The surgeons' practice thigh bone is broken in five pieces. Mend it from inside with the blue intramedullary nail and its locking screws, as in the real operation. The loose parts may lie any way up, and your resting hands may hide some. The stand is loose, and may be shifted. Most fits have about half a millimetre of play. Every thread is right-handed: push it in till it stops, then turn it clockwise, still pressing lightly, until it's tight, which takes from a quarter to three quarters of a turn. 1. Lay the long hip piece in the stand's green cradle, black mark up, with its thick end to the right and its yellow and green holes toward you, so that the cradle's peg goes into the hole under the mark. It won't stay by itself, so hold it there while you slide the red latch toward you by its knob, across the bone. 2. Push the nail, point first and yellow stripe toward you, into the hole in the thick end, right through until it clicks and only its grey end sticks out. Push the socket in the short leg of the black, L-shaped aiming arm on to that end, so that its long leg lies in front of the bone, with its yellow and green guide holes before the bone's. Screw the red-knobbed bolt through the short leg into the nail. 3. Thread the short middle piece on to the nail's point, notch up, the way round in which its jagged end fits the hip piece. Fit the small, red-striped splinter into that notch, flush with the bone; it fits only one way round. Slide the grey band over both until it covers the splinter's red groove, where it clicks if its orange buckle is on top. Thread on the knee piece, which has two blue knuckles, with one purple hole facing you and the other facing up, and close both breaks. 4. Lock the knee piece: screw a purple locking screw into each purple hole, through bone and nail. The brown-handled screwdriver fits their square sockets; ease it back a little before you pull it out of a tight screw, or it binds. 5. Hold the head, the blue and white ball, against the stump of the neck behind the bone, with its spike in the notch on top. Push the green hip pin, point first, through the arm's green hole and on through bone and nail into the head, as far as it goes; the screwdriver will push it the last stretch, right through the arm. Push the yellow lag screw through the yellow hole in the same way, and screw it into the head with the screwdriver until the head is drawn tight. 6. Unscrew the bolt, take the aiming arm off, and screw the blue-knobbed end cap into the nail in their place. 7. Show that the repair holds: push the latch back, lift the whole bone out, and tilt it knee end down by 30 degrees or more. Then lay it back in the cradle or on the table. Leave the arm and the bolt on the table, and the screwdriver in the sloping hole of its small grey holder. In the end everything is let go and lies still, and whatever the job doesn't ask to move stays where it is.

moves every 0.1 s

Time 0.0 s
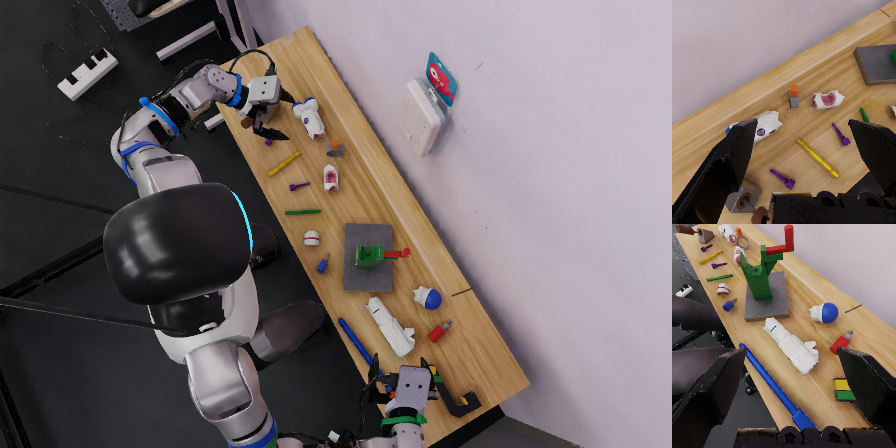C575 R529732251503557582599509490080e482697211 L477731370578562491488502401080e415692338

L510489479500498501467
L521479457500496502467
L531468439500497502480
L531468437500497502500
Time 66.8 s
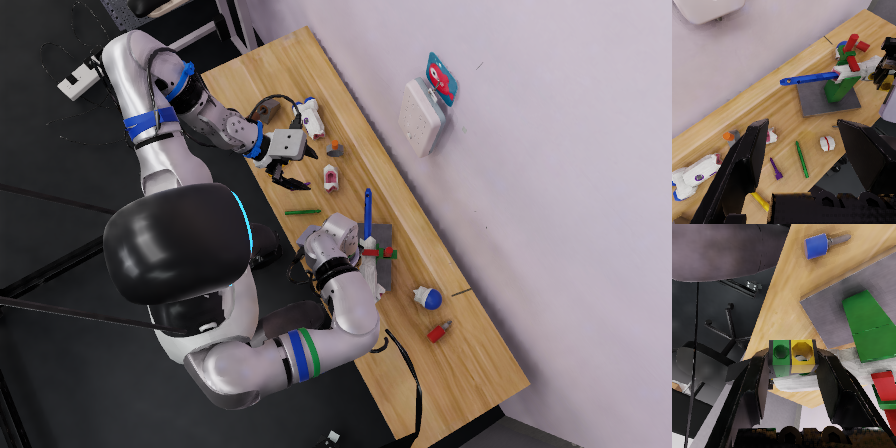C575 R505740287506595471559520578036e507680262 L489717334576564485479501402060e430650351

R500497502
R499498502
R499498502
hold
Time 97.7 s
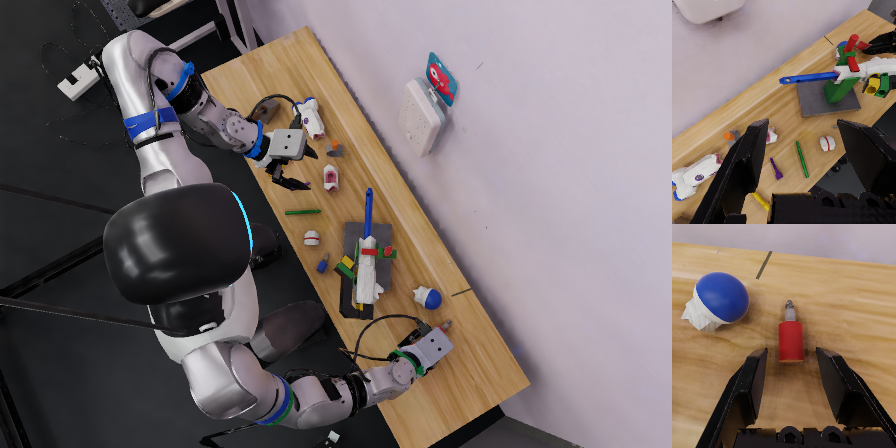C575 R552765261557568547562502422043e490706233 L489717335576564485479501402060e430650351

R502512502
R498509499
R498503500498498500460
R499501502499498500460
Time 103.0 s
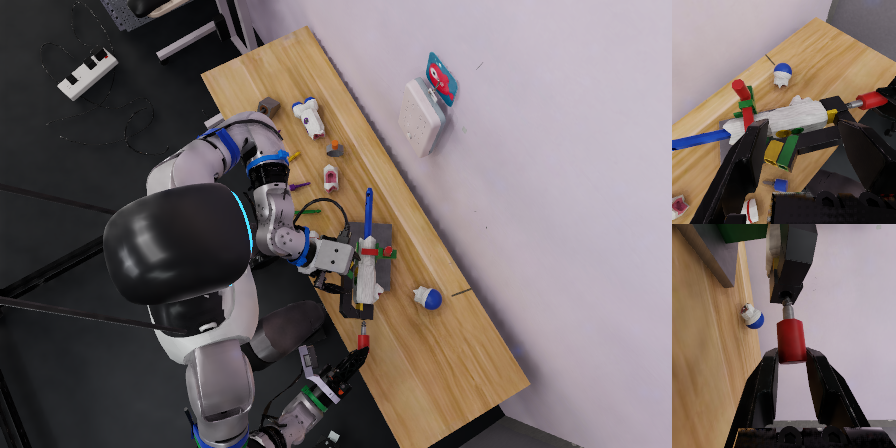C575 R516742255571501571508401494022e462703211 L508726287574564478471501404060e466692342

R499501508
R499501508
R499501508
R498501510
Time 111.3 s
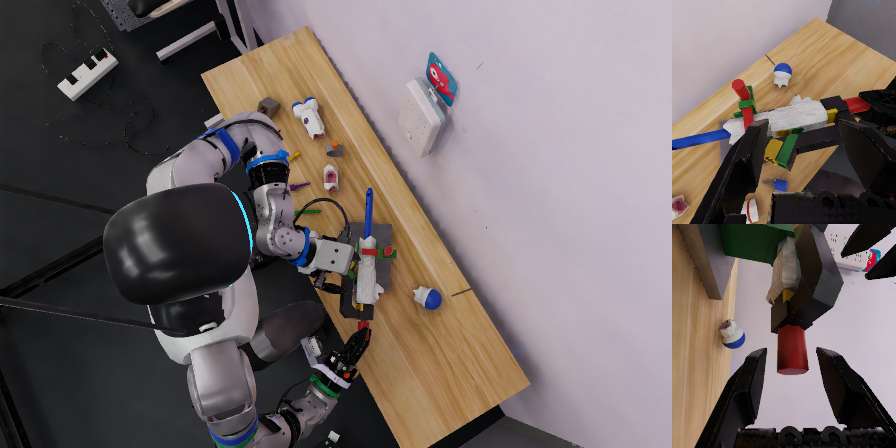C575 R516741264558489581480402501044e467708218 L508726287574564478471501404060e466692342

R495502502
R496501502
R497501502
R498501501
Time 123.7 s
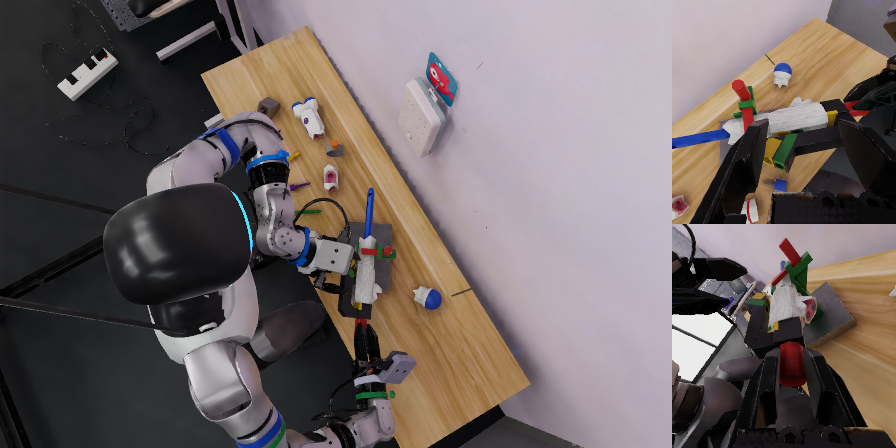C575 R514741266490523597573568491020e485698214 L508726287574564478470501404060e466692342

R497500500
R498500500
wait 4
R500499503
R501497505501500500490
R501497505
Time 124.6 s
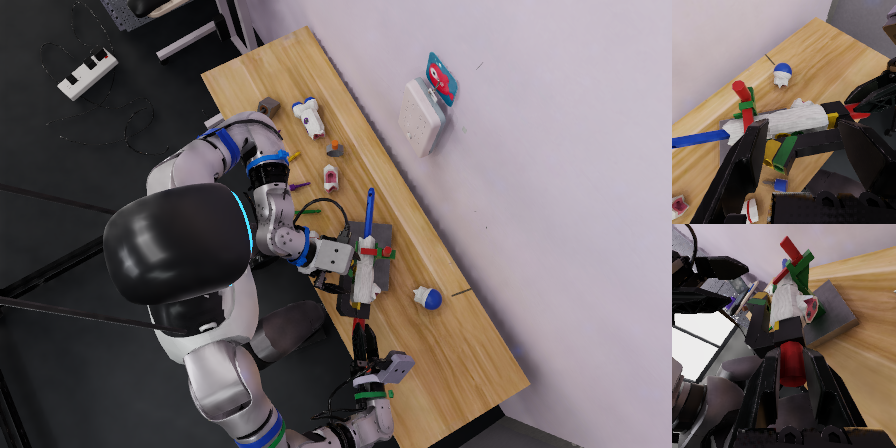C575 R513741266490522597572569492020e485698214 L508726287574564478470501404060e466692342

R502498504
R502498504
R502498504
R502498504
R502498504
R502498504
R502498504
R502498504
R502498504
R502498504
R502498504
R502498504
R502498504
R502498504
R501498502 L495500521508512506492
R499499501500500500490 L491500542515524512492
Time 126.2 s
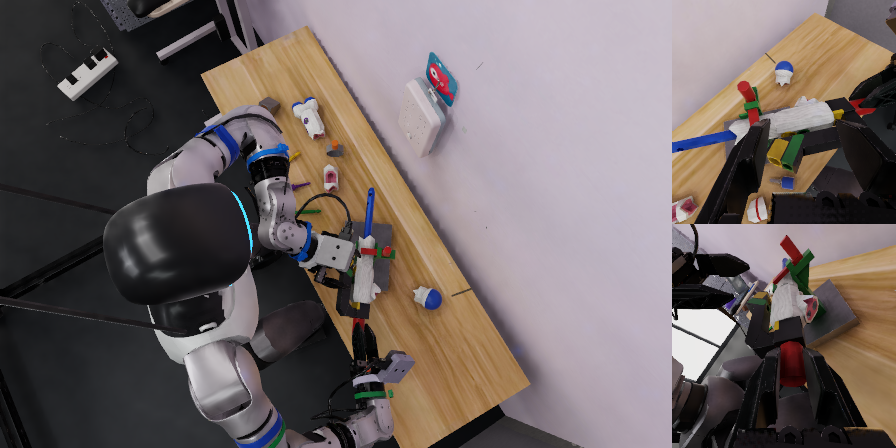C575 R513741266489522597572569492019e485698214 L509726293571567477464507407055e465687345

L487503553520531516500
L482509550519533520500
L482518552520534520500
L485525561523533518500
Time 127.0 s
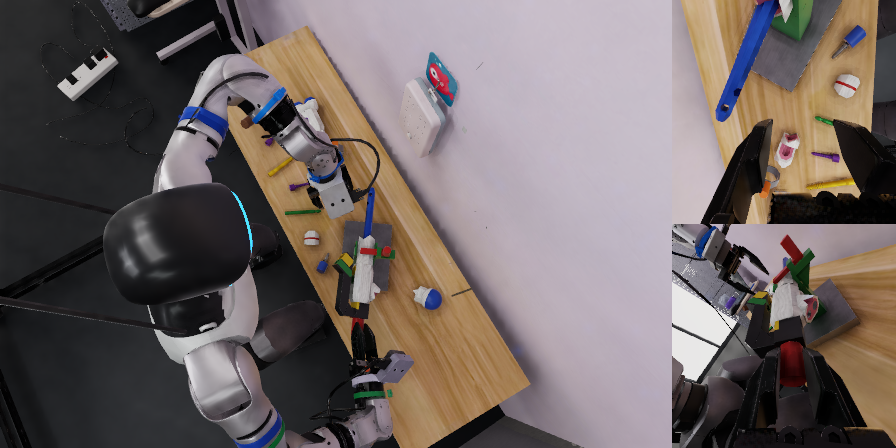C575 R512741266489522597572569492019e485698214 L500741329517597481406510468053e463668353

L491546561521529514500e512524492
L492546561521528512500
L496529544515518507500
L498512525508508503500
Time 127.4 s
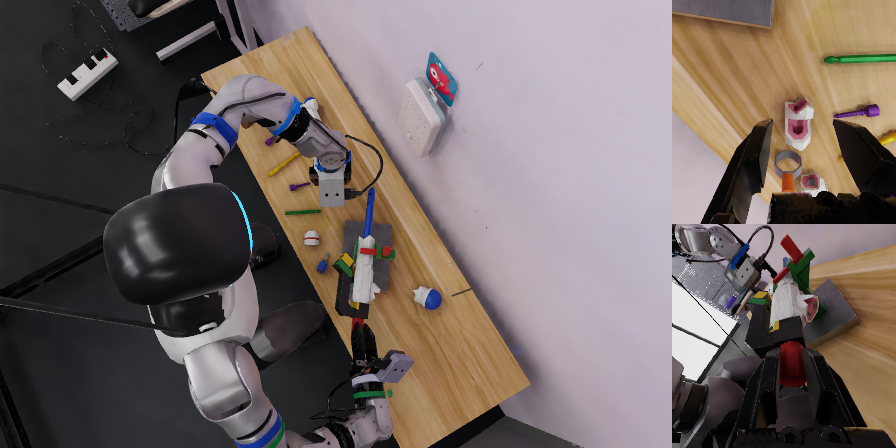C575 R512741267489522597572569492019e485698214 L497754344501600497400501497053e467675350

L499501514504501501500
L499500507
L499500507
L500500506
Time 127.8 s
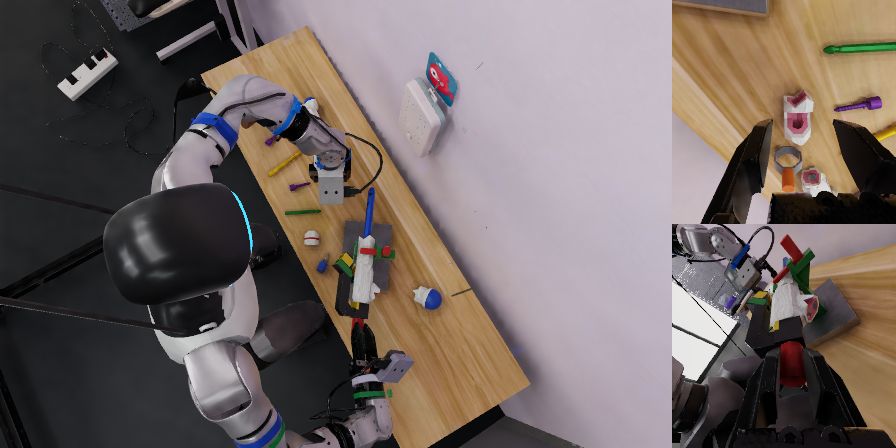C575 R512741267489522597572569492019e485698214 L497755346501600498400501498053e467676350

L500500505
L500500503
hold
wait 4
L501511501500499500500
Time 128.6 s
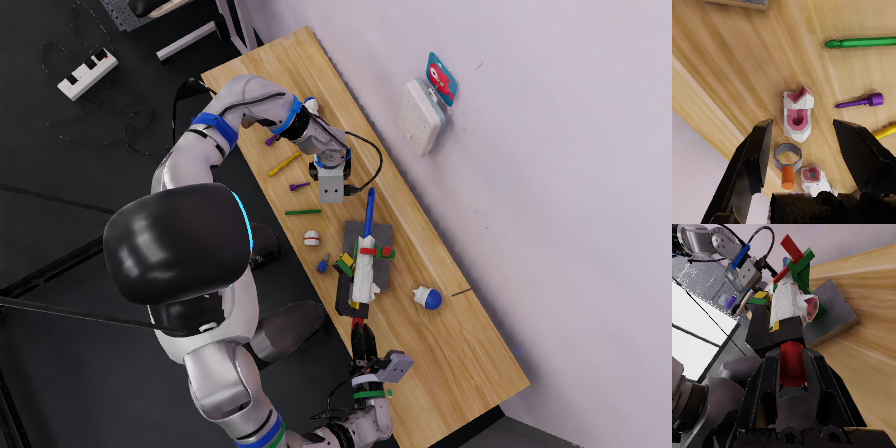C575 R512741267489522597571570492019e485698214 L497755347501600499400500498053e467676349

L501522502500498500500
L500525503
L502520502
L502515502
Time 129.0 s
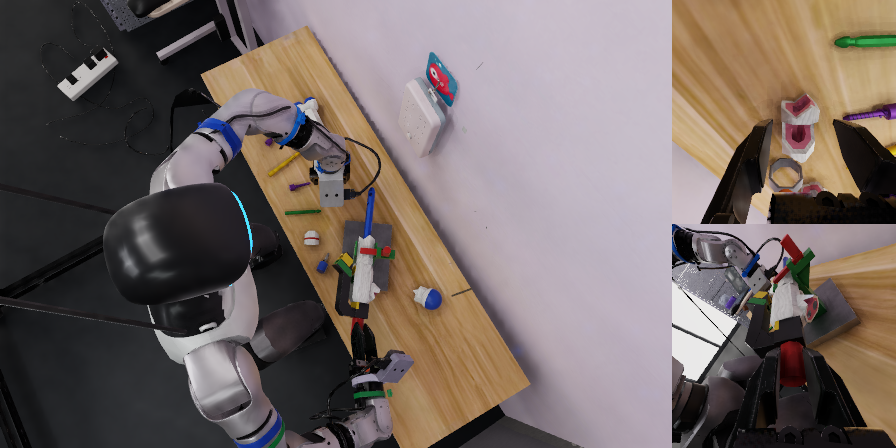C575 R512741267489522597571570492019e485698214 L497763347500600500400500496053e468682346

L502513501
L501512500
L501513499
L501508500
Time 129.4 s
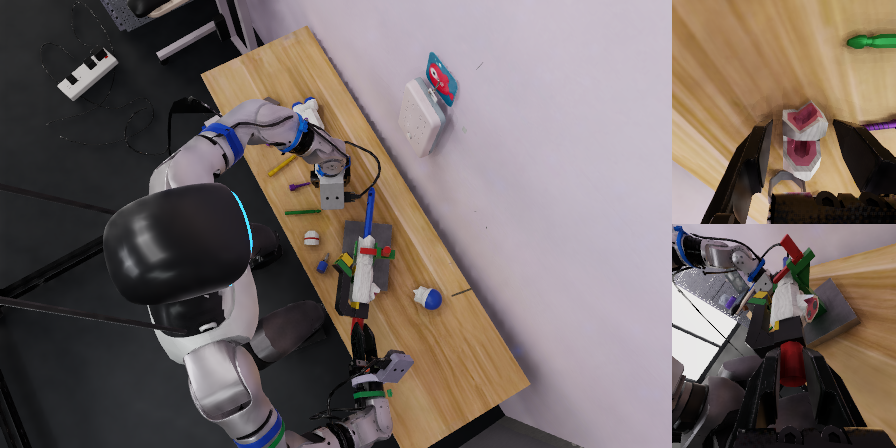C575 R512741267489522597571570492019e485698214 L497767347500600500400500496053e469686344

L501504500
L500501500500499500460
L499501499500499500460
L499501499500499500462
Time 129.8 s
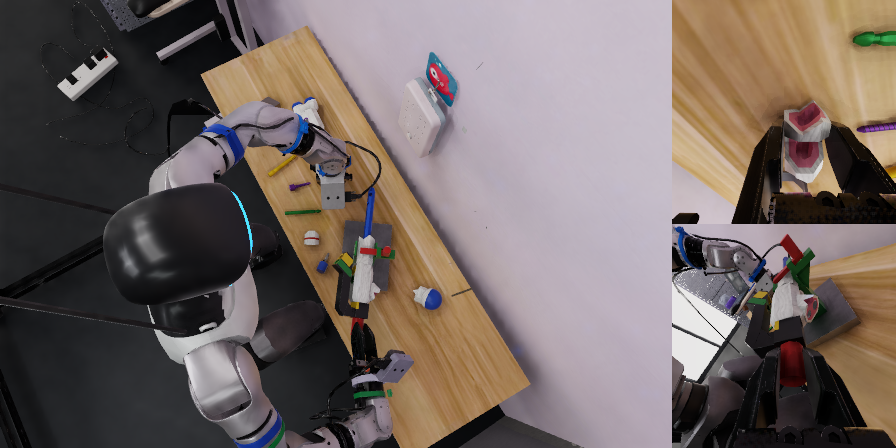C575 R512741267489522597571570492019e485698214 L498767347501600500400501496032e469686343

L499501498499500500470
L499501499499500500470
L499501499499500500470
hold
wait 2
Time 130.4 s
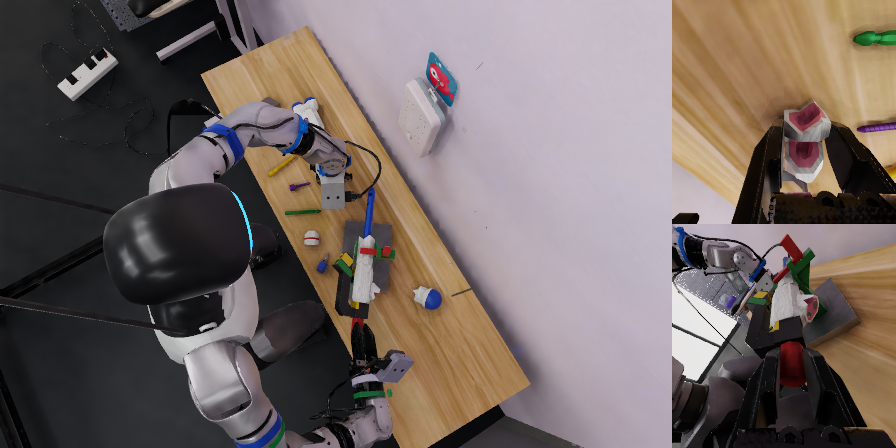C575 R512741267489522597571570492019e485698214 L498767347501600500400501496032e469686344

hold
L499489499
L500477500
L509456500502505495490
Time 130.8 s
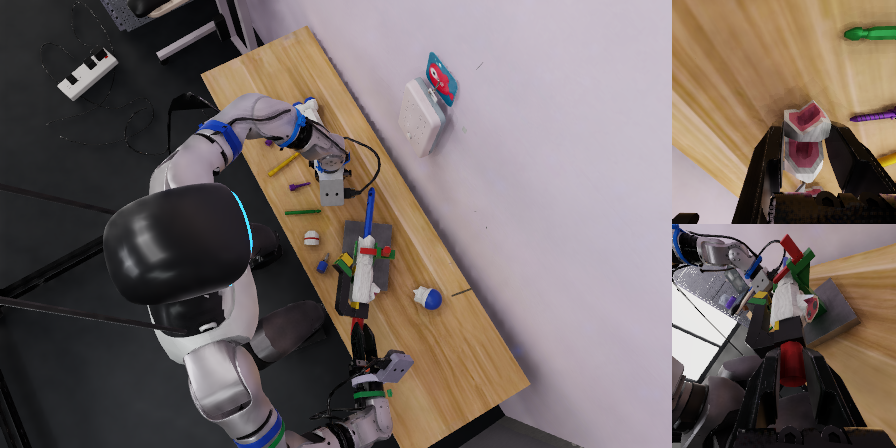C575 R512741267489522597571570492019e485698214 L498762348502600500400502496032e468682346

L520443495503510489490
L531440496506512490490
L540445495508512493490
L547471494504508509490
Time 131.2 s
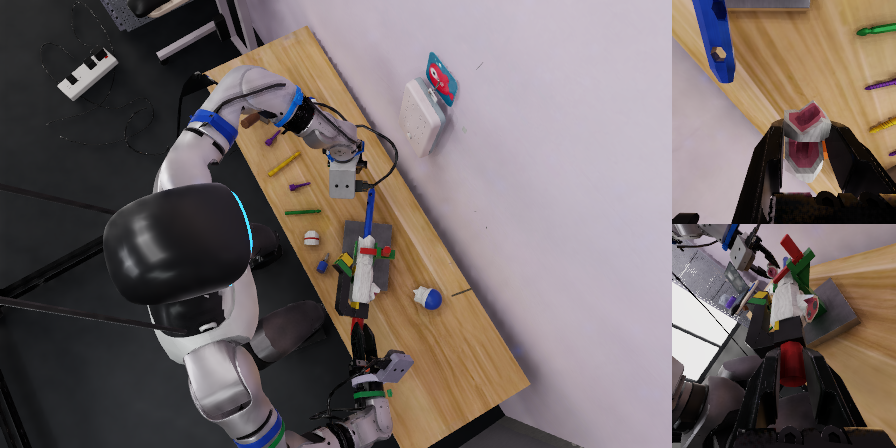C575 R512741267489522597571570492019e485698214 L509744347510599505401510510032e470671348

L548493496501503523490
L535501495500498518490
L515492502500494508490
L504491503501495503490
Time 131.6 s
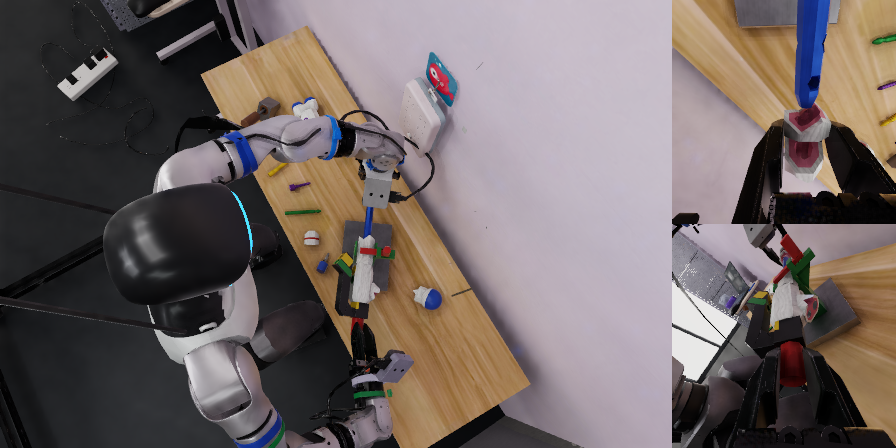C575 R512741267489522597571570492019e485698214 L519745343493600504401492512032e483679333

L501494500
L503495496
L504495498
L505494501
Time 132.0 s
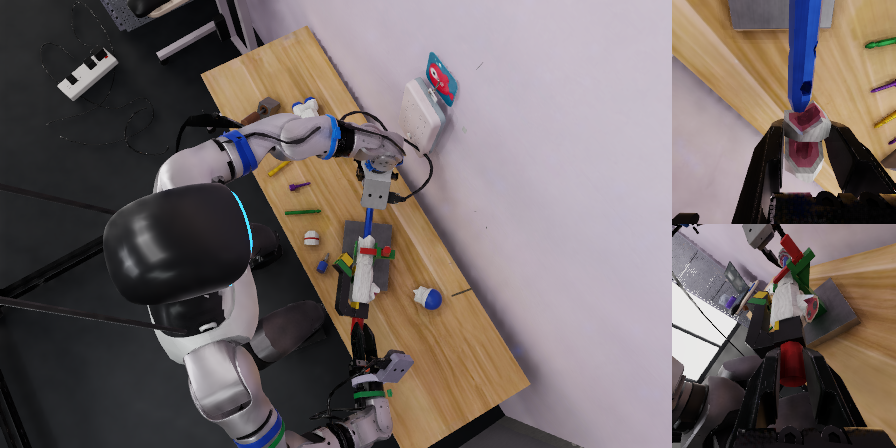C575 R512741267489522597571570492019e485698214 L518745342491600504401490511032e483678333

L506494502
L505494500
L505494500
L503496500
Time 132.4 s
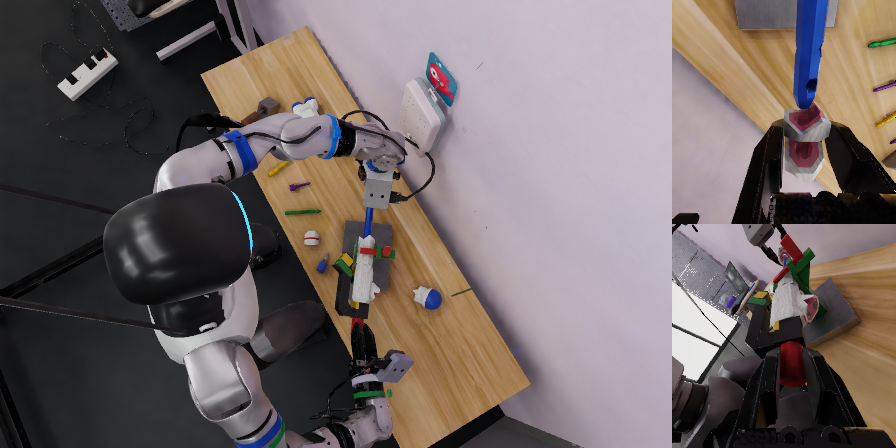C575 R512741267489522597571570492019e485698214 L519744342492600504401492511032e483678333

L502498502
L501499502
hold
hold
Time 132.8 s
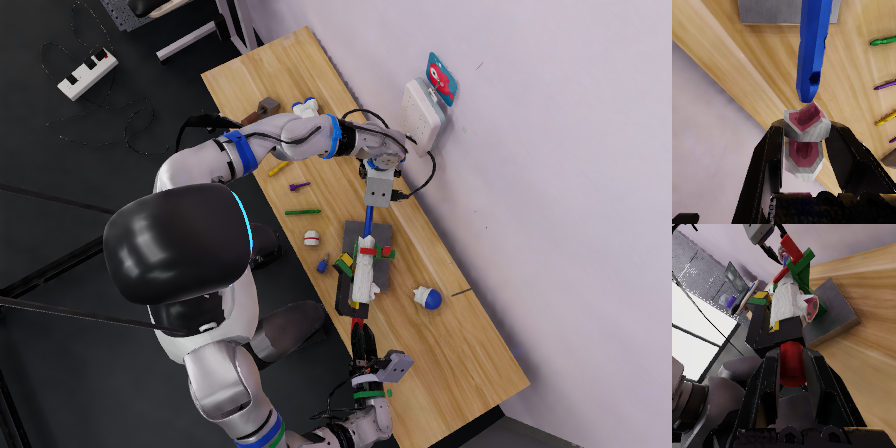C575 R512741267489522597571570492019e485698214 L519744343492600505401492510032e483678333

hold
L501501498499502498490
L502502497498504497490
L502502498498503497490
hold
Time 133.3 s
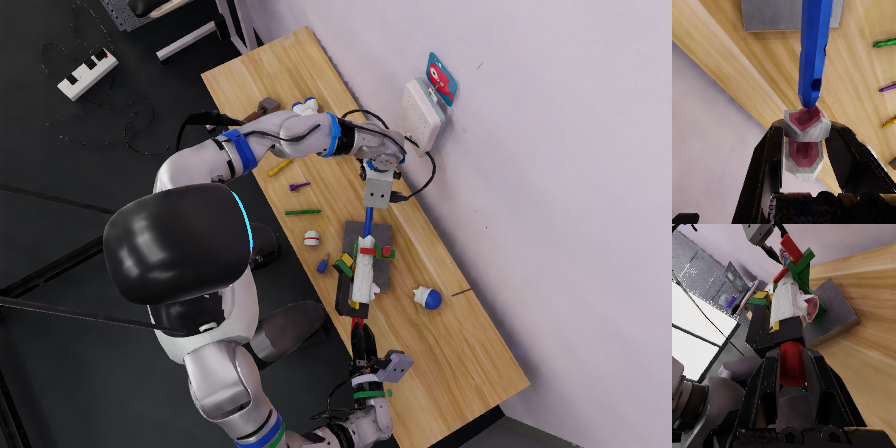C575 R512741267489522597571570492019e485698214 L520744341495600503401495513032e483677334

L499501499
L498501496
L498501494
L499500494
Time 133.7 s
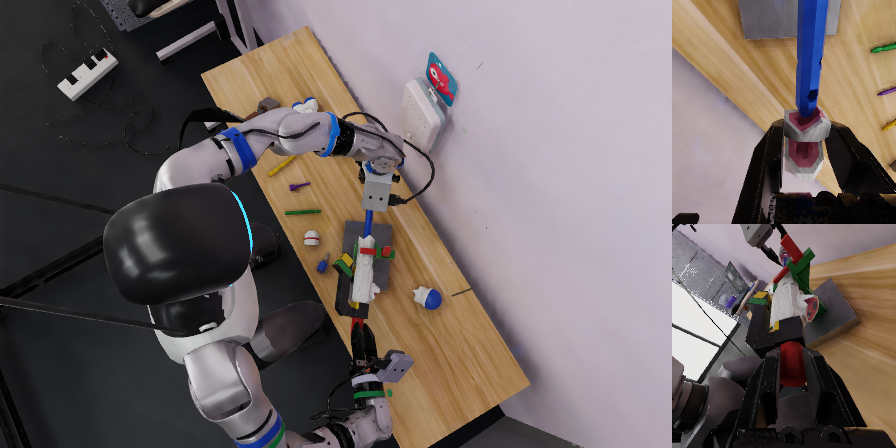C575 R512741267489522597571570492019e485698214 L519744340495600502401495514032e482677335

L499501492
L499501489
L500501492
L500500496
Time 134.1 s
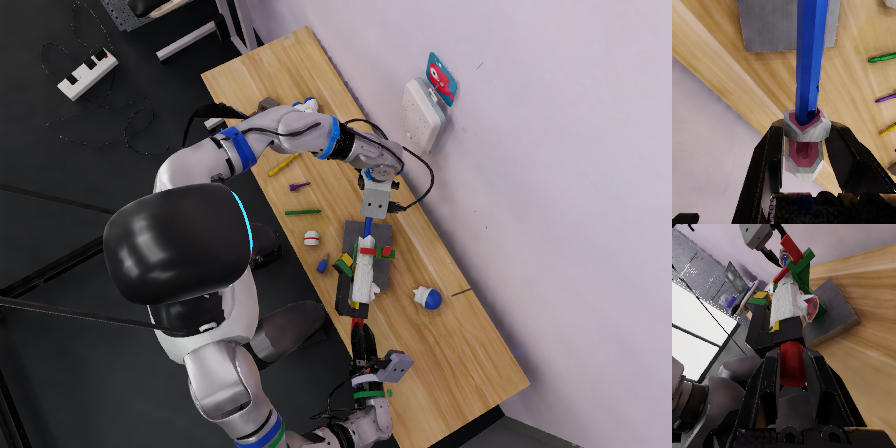C575 R512741267489522597571570492019e485698214 L519744337495600503401494514032e482676335

hold
hold
hold
hold
L499500492499501500490
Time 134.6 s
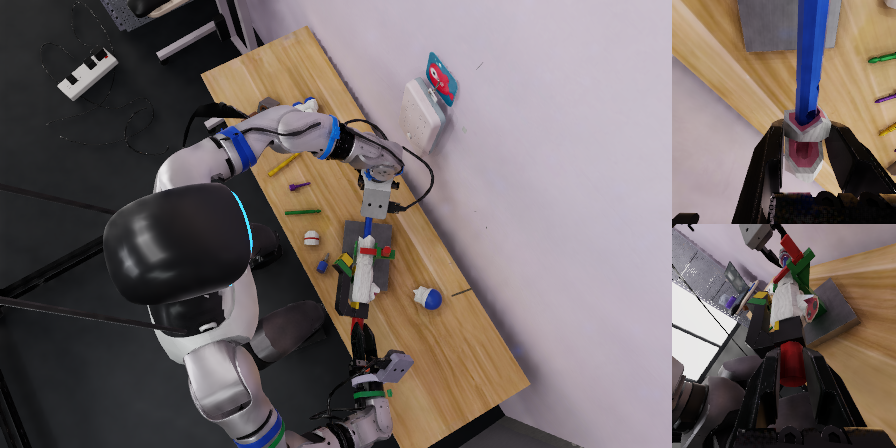C575 R512741267489522597571570492019e485698214 L519744336495600503401495514032e482676335

L499501484
L498501478
L497501475
L498501482
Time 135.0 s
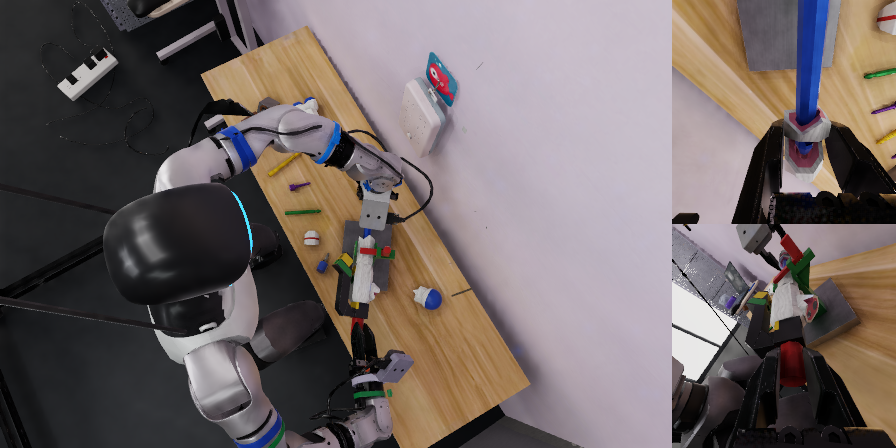C575 R512741267489522597571570492019e485698214 L518745330495600503401495515032e483675335

L499500490
L500500496
L500500496
L500500497
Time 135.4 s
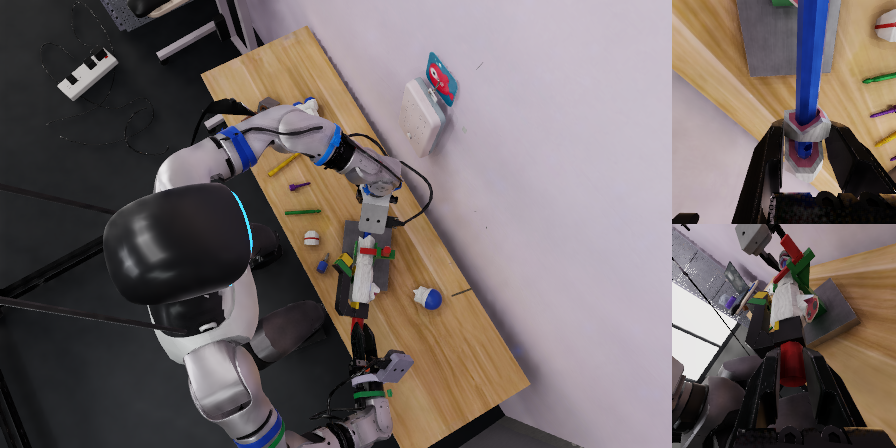C575 R512741267489522597571570492019e485698214 L518745329495600503401495515032e483675335

L500500497
L500500497
hold
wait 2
L499500489499501500490
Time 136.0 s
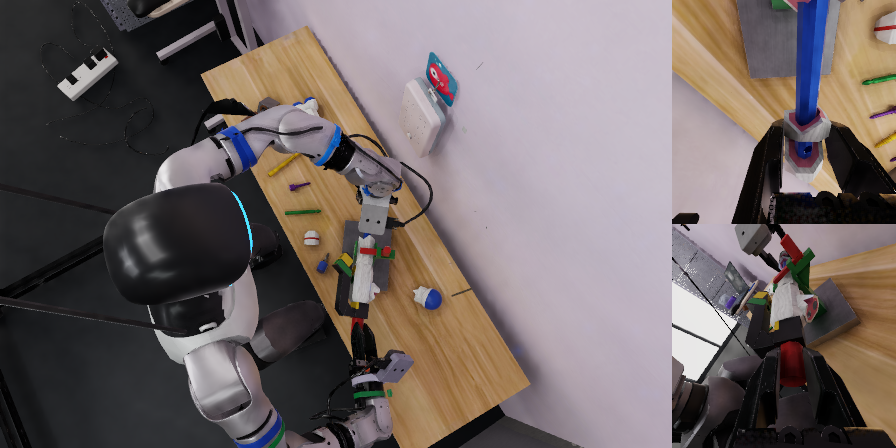C575 R512741267489522597571570492019e485698214 L518745329495600502401495514032e483675335

L497501479
L496501473
L496500469
L496500469
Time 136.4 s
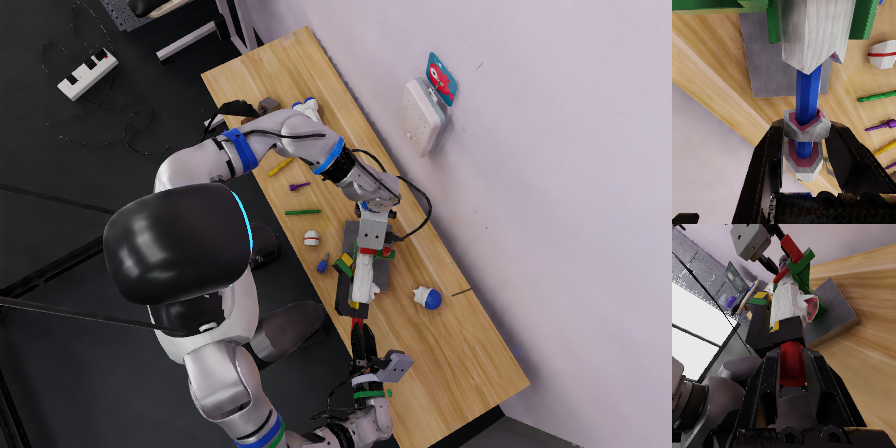C575 R512741267489522597571570492019e485698214 L517745321495600503401495514032e484675333

L496500468
L497500479
L499500489
L500500496
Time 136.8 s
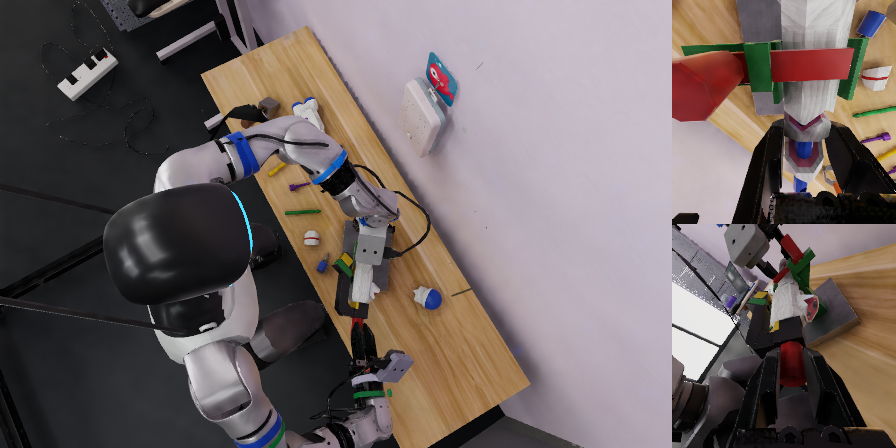C575 R512741267489522597571570492019e485698214 L516745314495600502401495514032e486675330

L500500497
L500500498
L500500498
L500500498
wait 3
R500499501501500500490 L499500497
R500497503 L499500494499501501490
R500497503 L498500492
R500498503 L498500492
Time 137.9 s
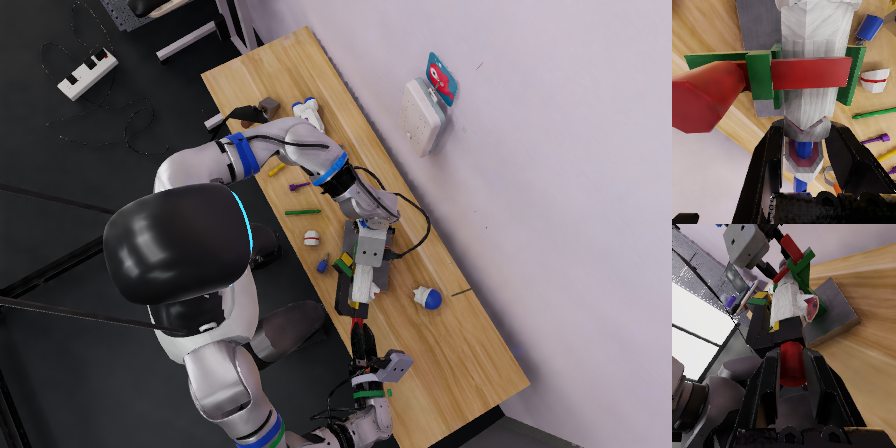C575 R512741267489523597571570492019e485698214 L516745313495600502401495514032e486675330

R500498503 L498500491
R500498503 L497500491498501500490
R500498503 L498500492
R500498503 L497501492498502501490
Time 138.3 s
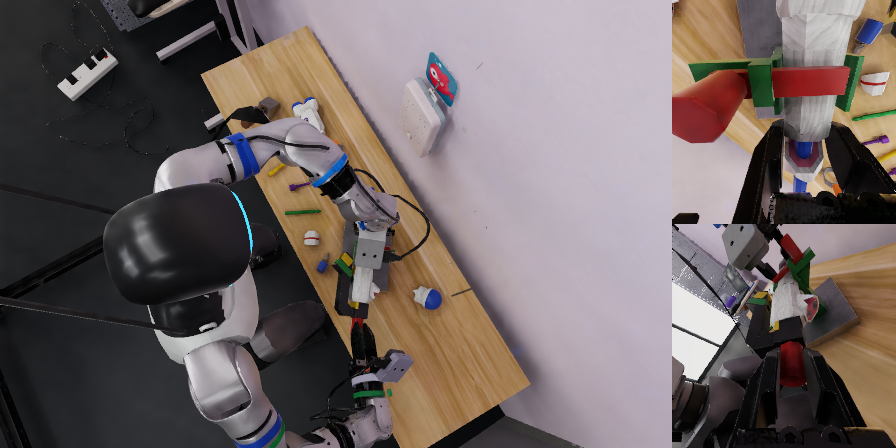C575 R512741267489523597571570492019e485698214 L516745313496600503401495514032e486675329

R500498503 L498500493498502501490
R500498503 L498500493498502501490
R500498503 L498500493
R500498503 L498501493
R500498503 L498500493
R500498503 L498500493
R500498503 L498500493
R500498503 L498500493
R500498503 L498500493
R500498503 L498500493
R500498503 L498500494
R500498502 L499500497499501501514
R499499501500500500490 L500500500500500500514
L500500500500500500512
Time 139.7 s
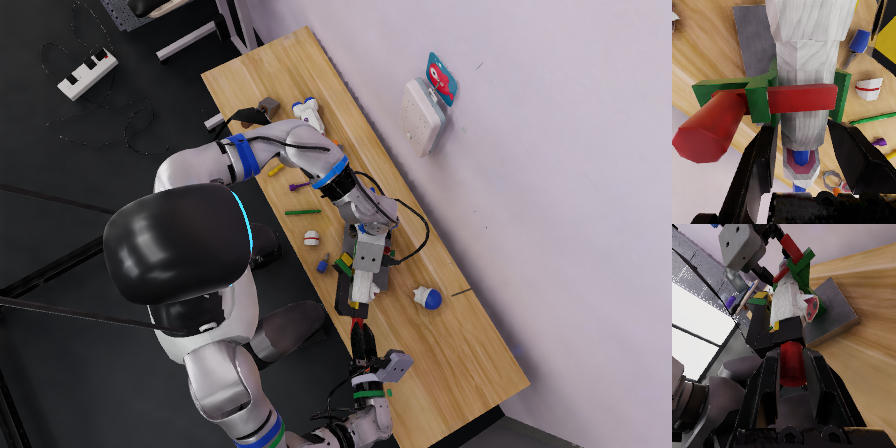C575 R512741267489523597571570491019e485698214 L515745310494600501402494516043e486675329

L502501506
L501501508502498499500
L501501508502498499500
L501501509503498499500
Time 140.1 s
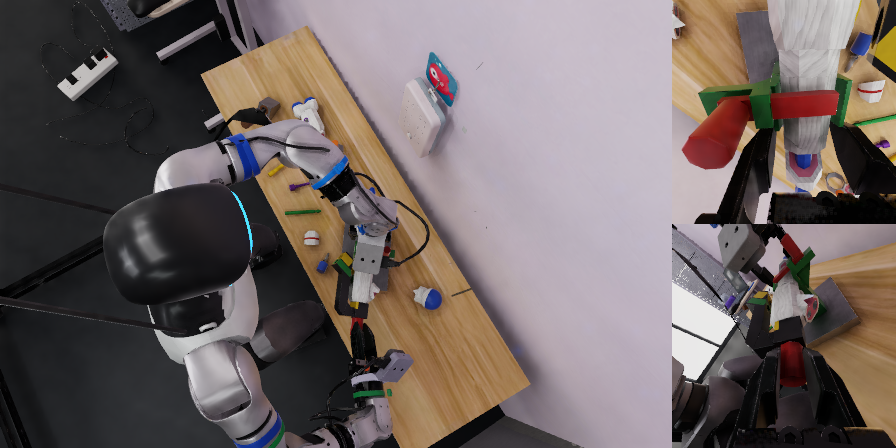C575 R512741267489523597571570491019e485698214 L516745310495600500402495517044e486675329

L501501510503497500500
L501501509503497500500
L500501506
L500501504
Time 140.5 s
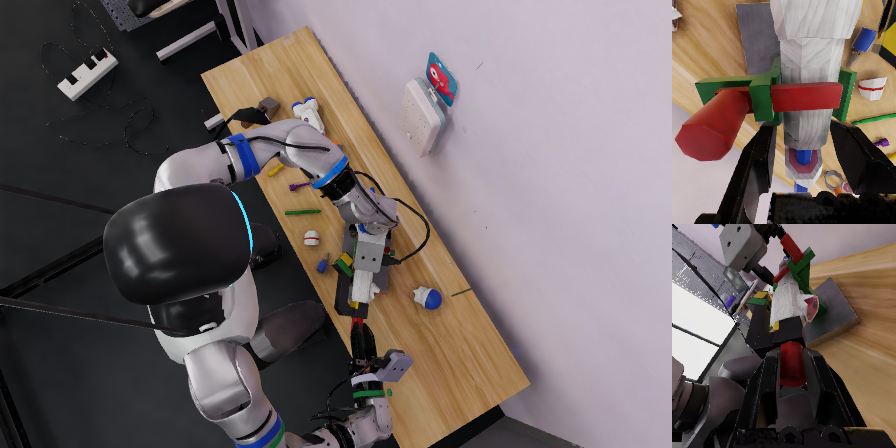C575 R512741267489523597571570491019e485698214 L516745311495600501401495516044e486675329

L500500502
hold
hold
hold
L501486500
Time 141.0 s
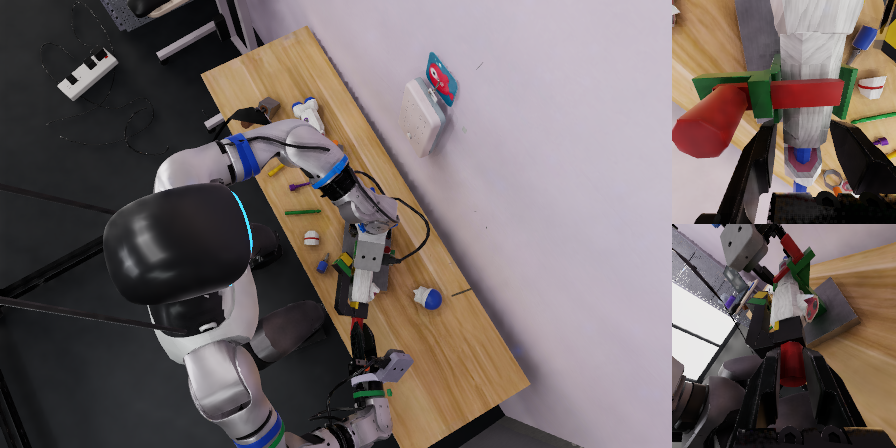C575 R512741267489523597571570491019e485698214 L516745312495600502401494515044e486674330

L501472499
L487466500494499499508
L470470499489498500508
L455490503484495499500
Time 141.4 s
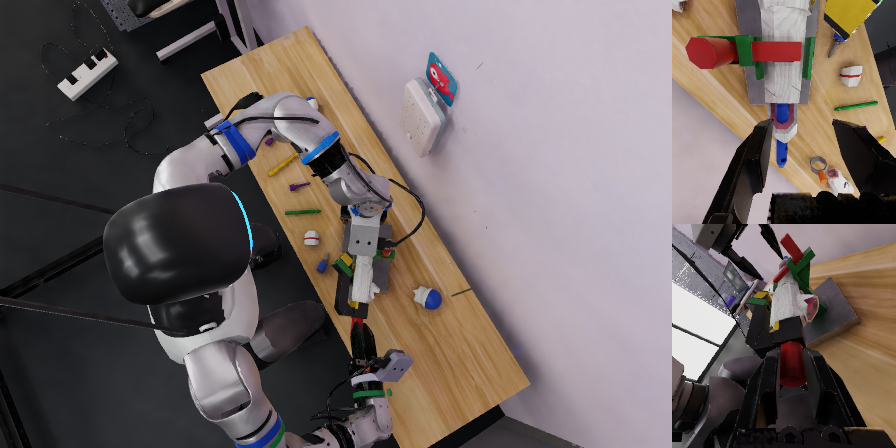C575 R512741267489523597571570491019e485698214 L510735316496600496401496510052e481669338

L447508497481496498500
L449528496481497498500
L457537497483497497500
L466545495485499497500
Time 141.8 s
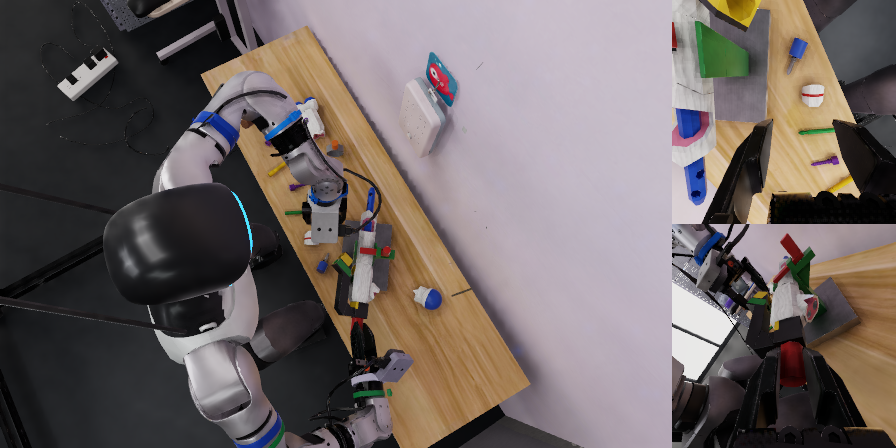C575 R512741267489523597571570491019e485698214 L492746317497597476400497502052e468673349

L469549501488498497500
L483531500492499497500e481522502
L494513500496500498500e489511501
L503500497498501497500
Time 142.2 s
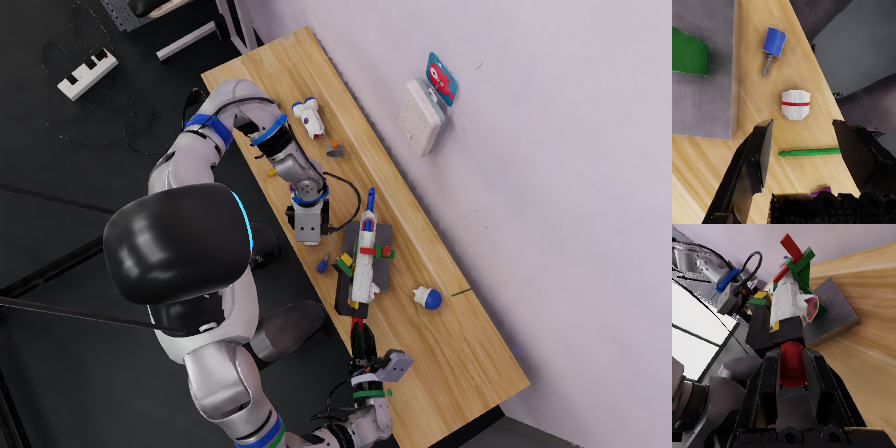C575 R512741267489523597571570491019e485698214 L486756318500595468400500500052e461680351

L502499499
L499499498
L498499497
L498499497
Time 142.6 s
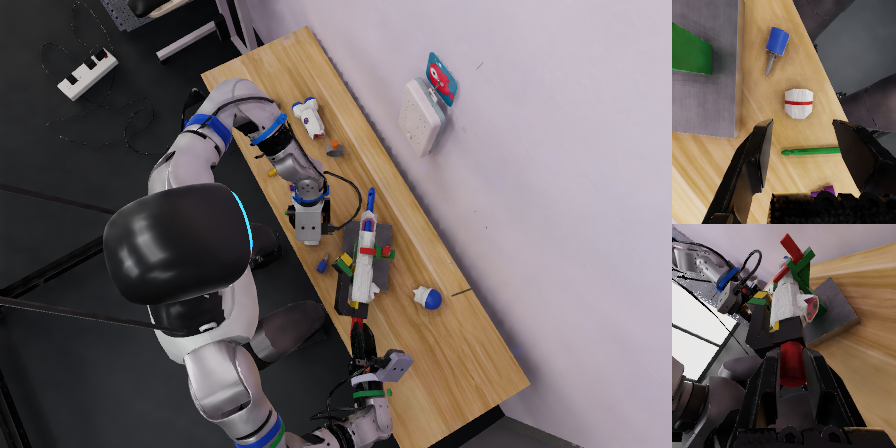C575 R512741267489523597571570491019e485698214 L486756318500595468400500500052e461680351

L499500498
hold
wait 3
L501512497500501500500
L501525494500503500500
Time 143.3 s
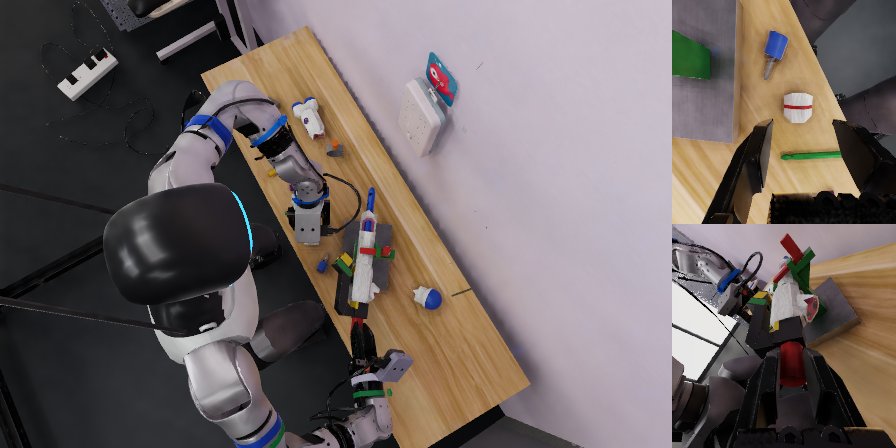C575 R512741267489523597571570491019e485698214 L486758316500594467400501501052e461682350

L501526493
L500521496
L500517499
L499516497
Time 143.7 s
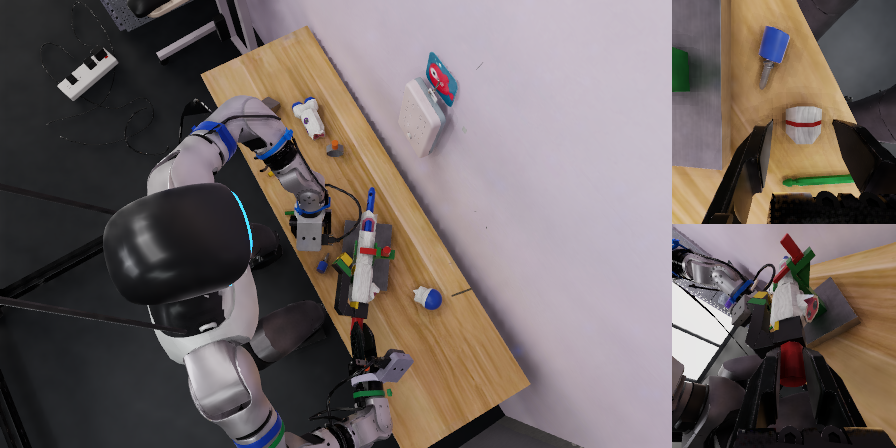C575 R512741267489523597571570491019e485698214 L487765314500594467400501503052e463687347

L499511498
L499505500
L499502500501500501460
L498501499500500501460
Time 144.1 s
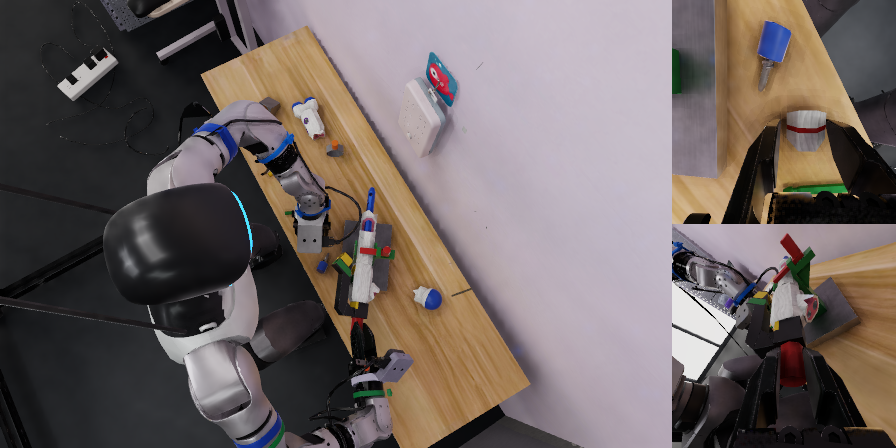C575 R512741267489523597571570491019e485698214 L487767314500595467400501503035e464689346

L498501500500500501462
L498501500500500501470
L498501500500500501470
L498501500501500501470
